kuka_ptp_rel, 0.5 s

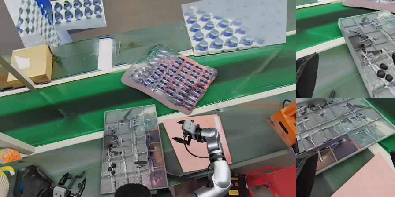R joints -57 -76 50 26 61 5 65, 342 -190 202, 35 77 -53, 91 -42 -1, 80. L joints 17 18 76 -40 -21 47 -79, 161 288 199, 91 -32 -27, -32 -95 4, 80. Camera 63 -43 1138, 45 -2 -90, -7 -100 -1

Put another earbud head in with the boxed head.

R: PTP_REL {A1 -0.06, A2 -0.26, A3 0.23, A4 -1.01, A5 -0.14, A6 0.53, A7 -0.39}
R: GRIP(79.7)
